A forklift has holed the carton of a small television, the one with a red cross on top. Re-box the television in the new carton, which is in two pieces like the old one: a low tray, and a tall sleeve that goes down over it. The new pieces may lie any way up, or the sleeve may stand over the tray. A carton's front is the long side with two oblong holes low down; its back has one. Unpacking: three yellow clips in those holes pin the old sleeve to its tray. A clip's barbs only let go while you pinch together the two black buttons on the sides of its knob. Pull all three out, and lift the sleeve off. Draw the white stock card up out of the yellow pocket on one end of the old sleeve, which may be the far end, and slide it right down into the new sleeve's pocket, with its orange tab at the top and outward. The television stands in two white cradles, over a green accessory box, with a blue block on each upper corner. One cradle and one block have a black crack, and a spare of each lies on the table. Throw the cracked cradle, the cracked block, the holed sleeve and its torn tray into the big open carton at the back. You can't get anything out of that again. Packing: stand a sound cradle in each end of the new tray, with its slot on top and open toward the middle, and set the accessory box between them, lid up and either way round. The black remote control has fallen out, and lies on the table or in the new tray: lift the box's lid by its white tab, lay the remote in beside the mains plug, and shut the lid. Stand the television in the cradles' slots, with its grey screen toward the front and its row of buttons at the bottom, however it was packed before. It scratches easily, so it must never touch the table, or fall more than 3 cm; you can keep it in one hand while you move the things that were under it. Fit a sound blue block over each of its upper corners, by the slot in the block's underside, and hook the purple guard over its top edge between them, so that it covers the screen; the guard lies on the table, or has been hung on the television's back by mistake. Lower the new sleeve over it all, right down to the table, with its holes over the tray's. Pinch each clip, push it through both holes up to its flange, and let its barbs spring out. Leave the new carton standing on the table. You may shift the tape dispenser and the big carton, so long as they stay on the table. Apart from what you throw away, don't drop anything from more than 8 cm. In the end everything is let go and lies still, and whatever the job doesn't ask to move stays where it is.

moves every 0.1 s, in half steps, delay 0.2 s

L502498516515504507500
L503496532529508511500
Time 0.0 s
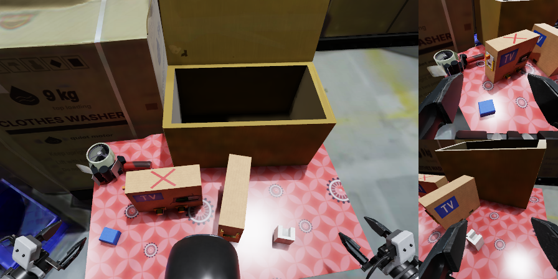C556 R582660294453525585588506547080e572667229 L413665295547527584588495452080e422672229

L506496542538510516500
L506498544538508518500e504524522
L508498545538508520500e504520522
L513492547542510520500
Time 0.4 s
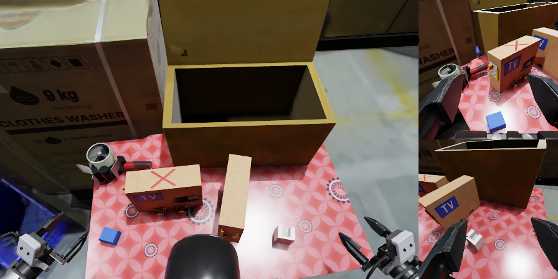C556 R582660294453525585588506547080e572667229 L414664300549515586586509449080e423677233

L517490547544508522500
L517494547541504524500
L519496548537502527500
L521496550537502527500e504516540
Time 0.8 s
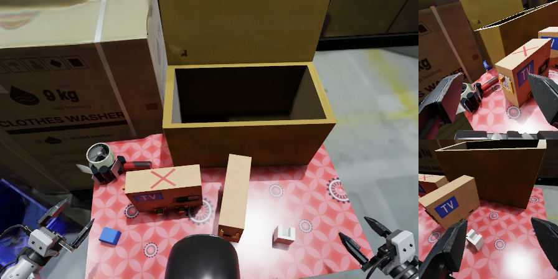C556 R582660294453525585588506547080e572667229 L415663308552500586581532451080e424681239

L525496550537500529500e506514538
L531496551537500531500
L537490553535498533500
L541494552532496535500
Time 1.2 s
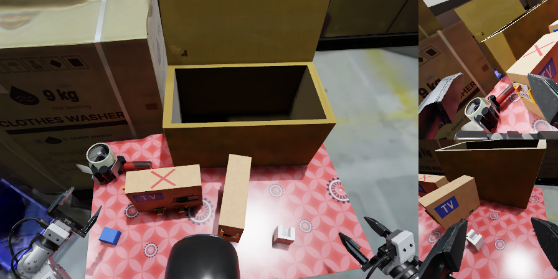C556 R582660294453525585588506547080e572667229 L418662316552489584575554461080e425685247

L545494552528494537500
L551492553528492539500
L557492553524492542500
L561492552522492542500
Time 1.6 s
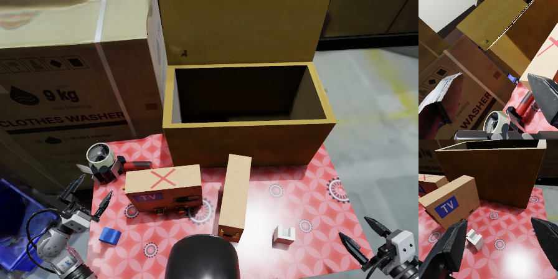C556 R582660294453525585588506547080e572667229 L424662325552483584563574476080e428688255

L567490550519494546500
L573488547515494547500
L577488545511494549500
L577486545509494547500
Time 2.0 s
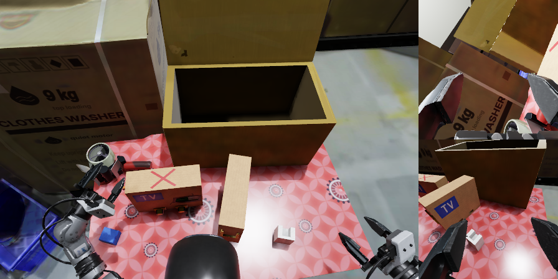C556 R582660294453525585588506547080e572667229 L433662334550487585544589488080e430689261

L577486543507496548500
L578486541505498548500
L582488536503500548500
L582488532500502546500
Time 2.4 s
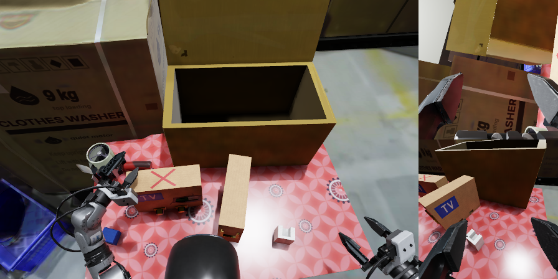C556 R582660294453525585588506547080e572667229 L445662342549499587517598492080e432689266

L581490528497506547500
L579492526495508547500
L554492517497506532500
L549496511497508526500
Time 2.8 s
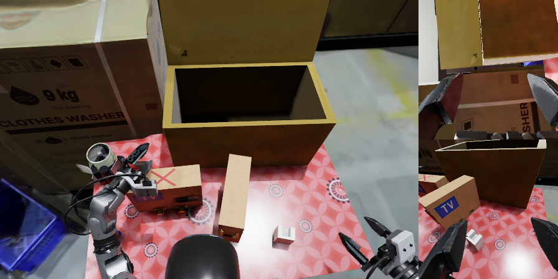C556 R582660294453525585588506547080e572667229 L457661348549514586489599490080e433687273

L547492509499508526500
L547488509499510526500
L533492507500506520500
L527494505500506516500
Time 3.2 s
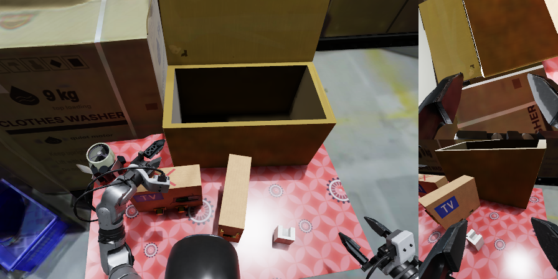C556 R582660294453525585588506547080e572667229 L465662350549525583472595488080e434683278

L526490503501508514500
L526486503501508514500
L524488504501508512500
L522488504501508512500
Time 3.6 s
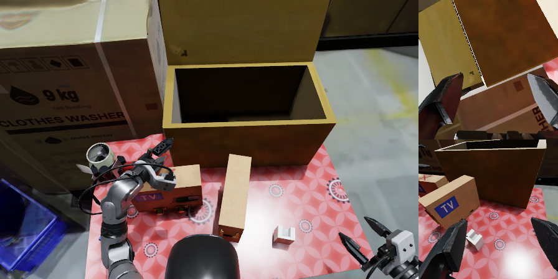C556 R582660294453525585588506547080e572667229 L469663351549531581463592487080e434680281

L520488504501506512500
L520488502503506512500
L518488502503506510500
L512486501503504506500
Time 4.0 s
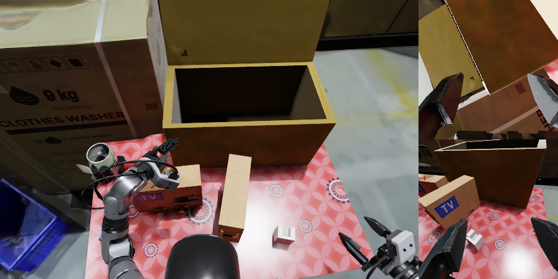C556 R582660294453525585588506547080e572667229 L471663351550536579457589487080e435678283

L508484501
L506484499
L506482501506502501500
L506482499506502501500
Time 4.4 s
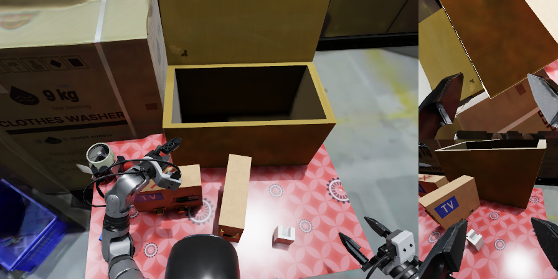C556 R582660294453525585588506547080e572667229 L472664351550538578454588486080e435677284

L506482499506502501500
L508482499506502499500
L508482499506502499500
L508482499506502501500
L508482499506502499500
L508482499506502499500
L508482499506502499500
L508482499
L508482499506502499500
L506484499
L504490500
L504494500
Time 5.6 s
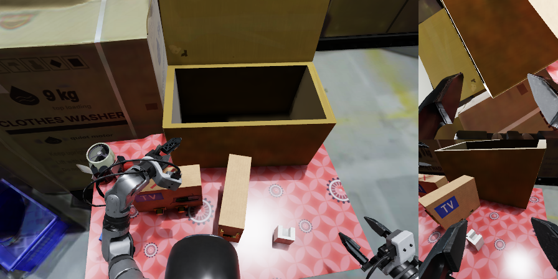C556 R582660294453525585588506547080e572667229 L473663351550537578454588488080e435677284

L502496502
L502496502
L502496500
hold
hold
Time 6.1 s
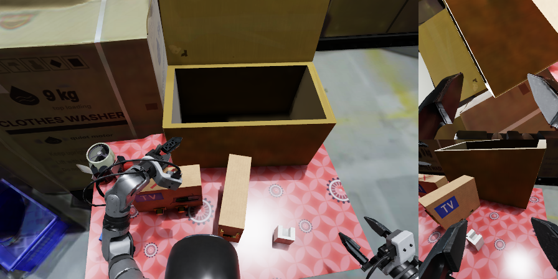C556 R582660294453525585588506547080e572667229 L473662351550536578454588489080e435676285

hold
L520498504497510514500
L541500506497520526500
L549510505493528535500
L549518503491530535500
L542518500491532533500
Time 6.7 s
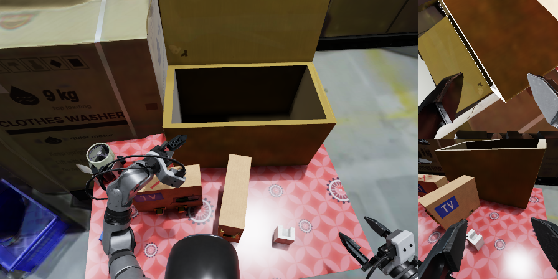C556 R582660294453525585588506547080e572667229 L478660352552542574443582494080e437671289

L540520498493534531500
L536522497495538529500
L534518495497540526500
L529518493496540524500
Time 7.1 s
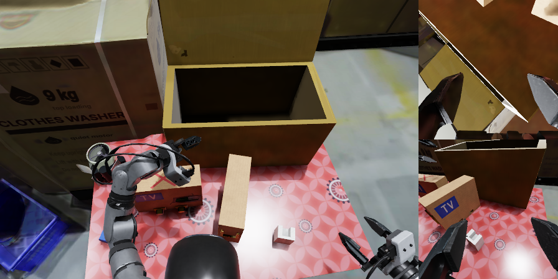C556 R582660294453525585588506547080e572667229 L484662352556553564429570503080e439663294

L523520494498540524500
L517522492500540524500
L513524491502540522500
L507526489502540522500
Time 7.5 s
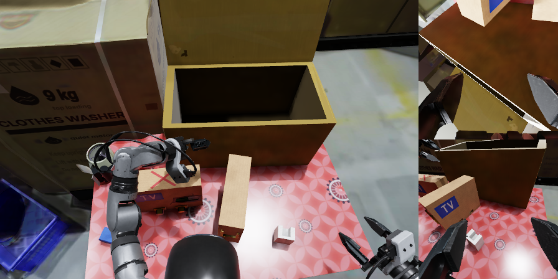C556 R582660294453525585588506547080e572667229 L490663352561561550423559523080e444653297

L501528490502540524500
L493530491503538526500
L487532493505536526500
L483530494507536525500
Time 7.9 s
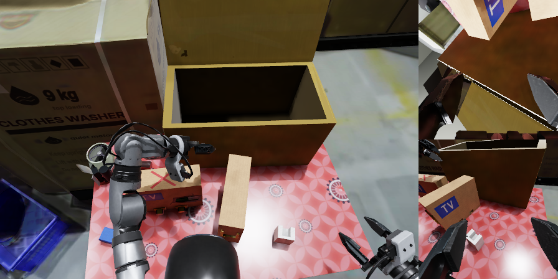C556 R582660294453525585588506547080e572667229 L493664350567565536426550546080e449642298

L483524494510538523500
L481520492512538521500
L479518490512538521500
L475514488514538521500
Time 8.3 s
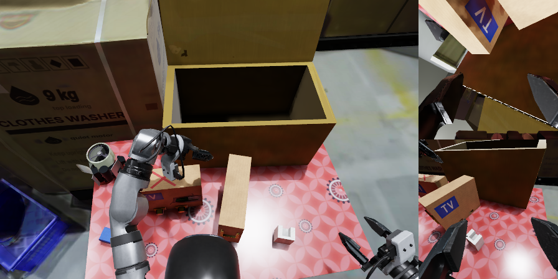C556 R582660294453525585588506547080e572667229 L491667348566572523435539565080e452636297

L471514489514538523500
L464514485514536523500
L462512486516536523500
L458512482516536523500
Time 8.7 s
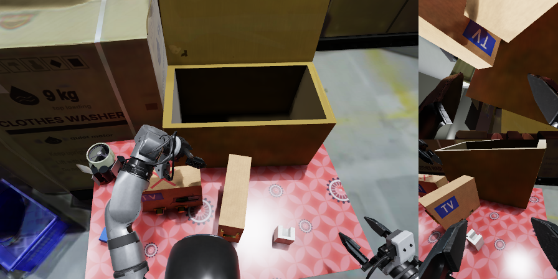C556 R582660294453525585588506547080e572667229 L488670345561578513449526582080e451634296

L456514480516536525500
L452516479514532525500
L454516480512526523500
L460514484510522519500
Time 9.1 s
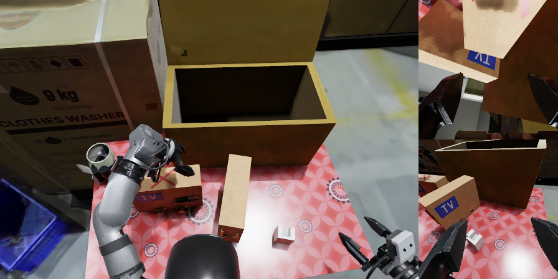C556 R582660294453525585588506547080e572667229 L480672341553585507467513593080e446631293

L475508492507512513500
L480508498505510512500
L482510502507508509500
L480510502507508509500
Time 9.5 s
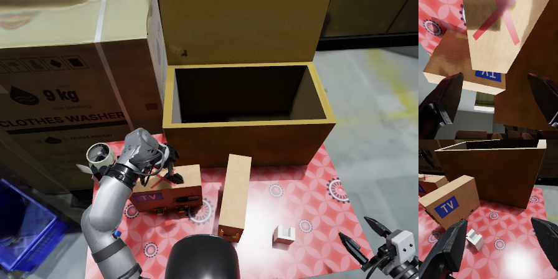C556 R582660294453525585588506547080e572667229 L474675338544589504478506597080e443629290

L484508502507506509500
L484504504507504507500e507484493
L484504506507504507500e507484493
L486506503505504506500
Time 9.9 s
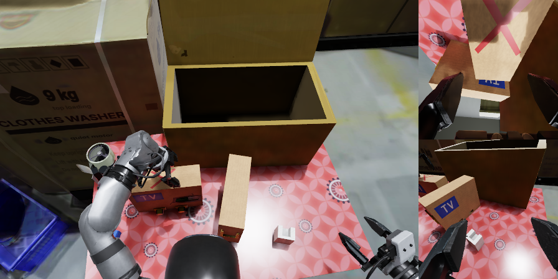C556 R582660294453525585588506547080e572667229 L472678336540592503484504599080e442628290

L488508503505504506500
L492500505
L495494509
L495492511
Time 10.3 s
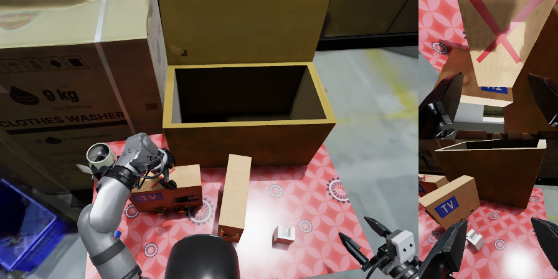C556 R582660294453525585588506547080e572667229 L470680335537593502488503599080e443626289

L495492513
L495492513
L495492511
L493492513
L495492511
L495492511
L495492513
L495492513
L493492513
L493492513
L493494513
L495494513
L495494511
L495494511
L495494511
L493492511
L493492511
L495492511
L495492513
L495492513
L493492511
L493492513504496502500
L495494511
L493492513504496502500
L495494511
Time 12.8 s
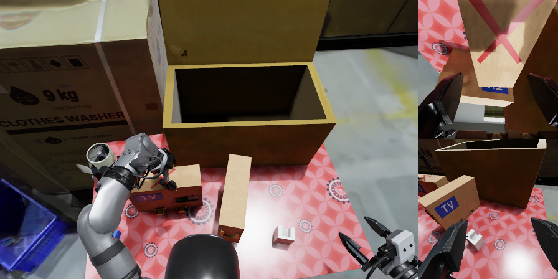C556 R582660294453525585588506547080e572667229 L470679335537593502489502599080e443626289

L495494511
L495494511
L495494511
L495494511
L495496509
L496498504
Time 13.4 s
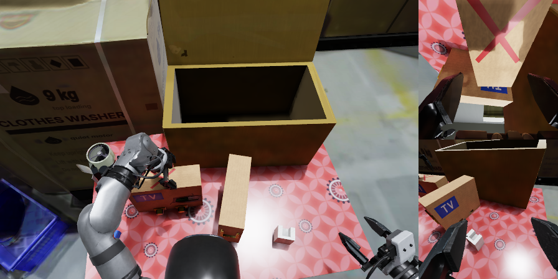C556 R582660294453525585588506547080e572667229 L470679336536593503488501599080e443626289

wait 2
L502502502
L506504501
L510512501
L512518501
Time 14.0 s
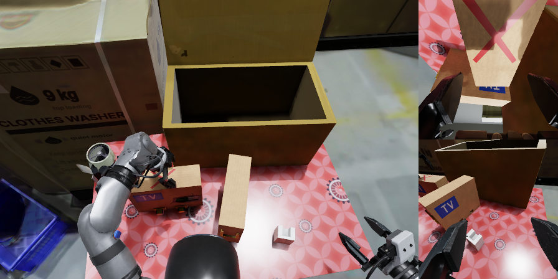C556 R582660294453525585588506547080e572667229 L470679337536593504487501599080e443626289

L514526499
L516528498e511500505
L518532500e513502507
L516534500
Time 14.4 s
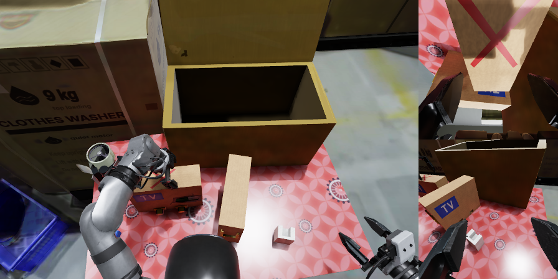C556 R582660294453525585588506547080e572667229 L471682337534594505487500599080e444627290

L512526501
L512524499
L512520499
L512518499
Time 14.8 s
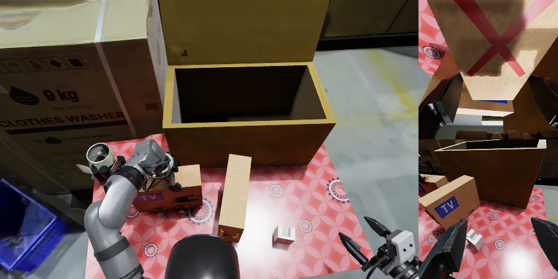C556 R582660294453525585588506547080e572667229 L473687337535594504487500599080e445628291

L512514499
L510514501
L510510499
L510508501
